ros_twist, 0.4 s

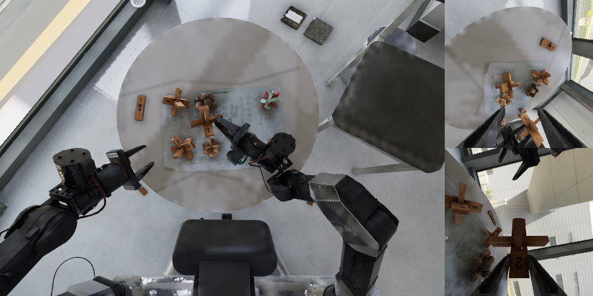R 462 21 584, 62 79 -3, 17 -9 98, 25. L 365 213 595, 55 -46 -70, 84 29 46, 47. Camera 302 0 1161, 15 2 -99, 0 -100 -2

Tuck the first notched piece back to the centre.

right_twist: {linear: {x: 0.010, y: -0.033, z: 0.028}, angular: {x: -0.18, y: 0.14, z: -0.24}}
right_gripper: {position: 0.000}
left_twist: {linear: {x: -0.048, y: 0.063, z: -0.083}, angular: {x: 0.24, y: -0.01, z: -0.10}}
left_gripper: {position: 0.046}
